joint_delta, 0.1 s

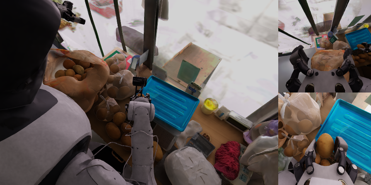R joints -71 -67 60 -120 -63 7 72, 424 -54 186, 56 43 -71, 57 -82 -5, 58. L joints 65 -22 -106 -121 11 12 -74, 460 350 489, 79 -21 -57, -26 -97 1, 120. Camera 60 -326 958, 42 33 -85, 61 -79 0

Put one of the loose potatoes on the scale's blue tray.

R539458462554450561492459
